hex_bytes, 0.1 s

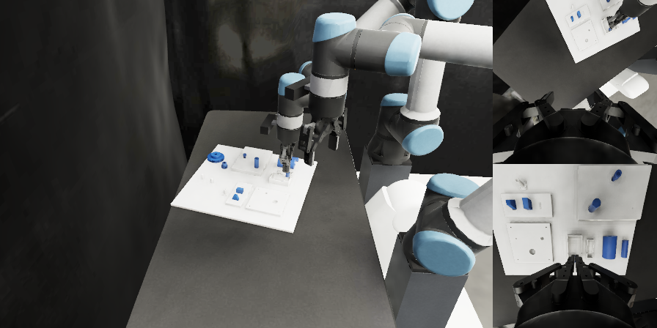R 130 701 1061, 0 100 0, 32 0 95, 3. L 172 473 768, 2 100 0, 70 -2 71, 85. Camera 771, 0 55 84, 100 0 0

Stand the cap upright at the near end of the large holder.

800800821800800800FFF800800800800800800006
